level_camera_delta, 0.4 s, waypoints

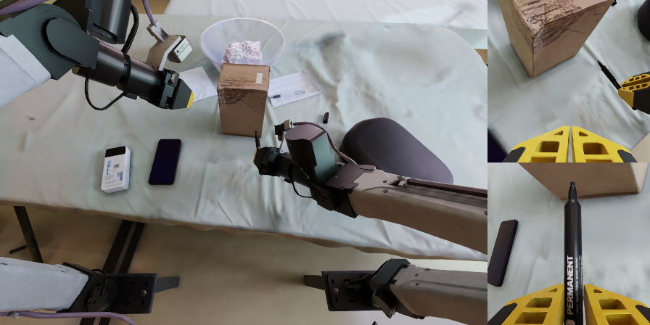R 48 458 273, -53 59 61, 81 56 17, 11. L -121 302 327, 57 74 35, 73 -27 -62, 0. Camera 566, 0 87 48, 100 0 0

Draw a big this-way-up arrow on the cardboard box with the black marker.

R463552502482497532489 L500492500503500499500
